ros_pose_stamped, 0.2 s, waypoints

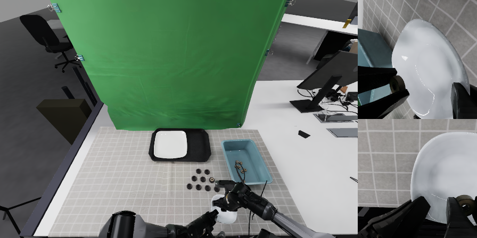R 136 -171 131, 3 5 -100, 0 -100 -5, 20. L 106 -124 84, 40 -63 -66, -37 55 -75, 3. Camera -48 33 923, 69 1 -72, 0 -100 -2
right_pose: {position: {x: 0.1360, y: -0.1713, z: 0.1312}, orientation: {x: -1.000, y: 0.000, z: -0.016, w: 0.024}}
right_gripper: {position: 0.0204}
left_pose: {position: {x: 0.1063, y: -0.1236, z: 0.0836}, orientation: {x: -0.263, y: 0.873, z: -0.396, w: 0.108}}
left_gripper: {position: 0.0034}

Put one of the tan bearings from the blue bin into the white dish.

right_pose: {position: {x: 0.1398, y: -0.1709, z: 0.1334}, orientation: {x: -1.000, y: 0.000, z: -0.023, w: 0.020}}
right_gripper: {position: 0.0089}
left_pose: {position: {x: 0.1062, y: -0.1236, z: 0.0837}, orientation: {x: -0.263, y: 0.873, z: -0.396, w: 0.108}}
left_gripper: {position: 0.0000}
